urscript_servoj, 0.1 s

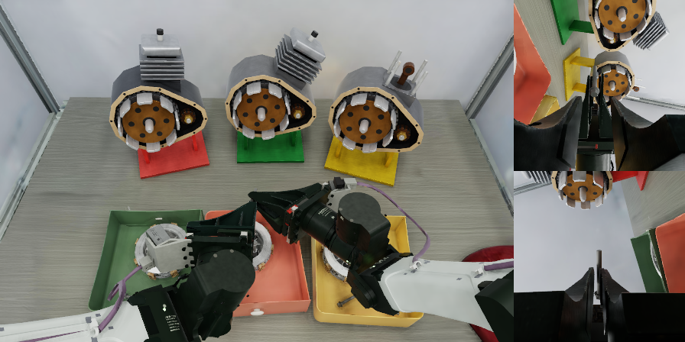R joints 31 98 37 53 -14 99, 352 -4 164, 69 70 -16, -25 3 -97, 5. L joints -60 87 40 22 -56 -110, 309 23 178, 97 -1 -24, 24 -1 97, 31. Camera 4 0 709, 60 1 -80, 2 -100 0
servoj([0.5392, 1.7171, 0.6386, 0.9237, -0.2406, 1.7364]) # right
rq_move(242) # right
servoj([-1.0503, 1.5103, 0.6999, 0.3830, -0.9849, -1.9190]) # left
rq_move(170) # left

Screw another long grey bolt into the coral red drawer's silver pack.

rq_move(255) # right
servoj([-1.0067, 1.5530, 0.7137, 0.4378, -0.9275, -1.8755]) # left
rq_move(169) # left
